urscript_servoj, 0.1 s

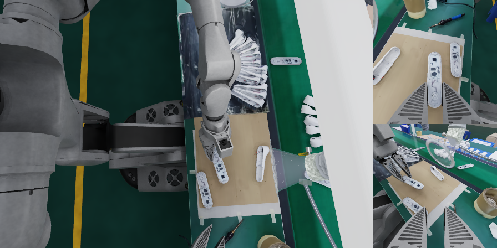R joints -133 -49 62 -130 36 -36 57, 204 -354 149, 50 50 -71, 71 -71 0, 42. L joints -7 36 90 -119 -89 60 14, 245 -107 71, 11 -45 -88, -97 -23 0, 33. Base. Camera 130 -138 845, 1 20 -98, 100 -7 0
servoj([-2.3250, -0.8572, 1.0835, -2.2653, 0.6282, -0.6282, 0.9884]) # right
rq_move(166) # right
servoj([-0.1148, 0.6202, 1.5696, -2.0822, -1.5540, 1.0483, 0.2462]) # left
rq_move(184) # left
set_base([0.000, 0.000, 0.0000])

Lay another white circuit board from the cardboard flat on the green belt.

rq_move(165) # right
servoj([-0.1091, 0.6776, 1.5562, -2.0885, -1.5957, 1.0421, 0.2926]) # left
rq_move(191) # left
